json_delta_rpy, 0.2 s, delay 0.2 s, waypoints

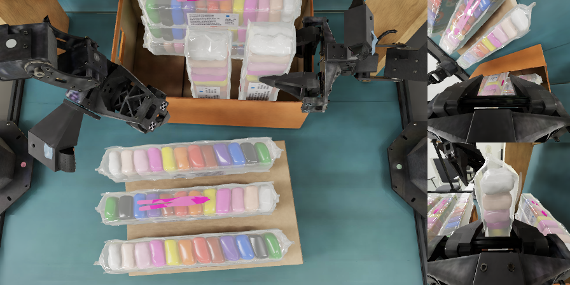R 135 -94 220, 6 99 -14, 100 -5 2, 39. L 47 94 240, 0 -38 -93, 52 79 -32, 63. Camera -157 -17 795, 27 1 -96, 1 -100 -1

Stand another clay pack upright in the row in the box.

{"right": {"position": {"x": -2.4, "y": 0.7, "z": -9.3}, "rotation": {"roll": -0.5, "pitch": 1.1, "yaw": 0.4}, "grip": 0.00}, "left": {"position": {"x": -29.1, "y": -7.3, "z": -9.7}, "rotation": {"roll": 2.2, "pitch": -1.8, "yaw": -6.7}, "grip": 1.00}}
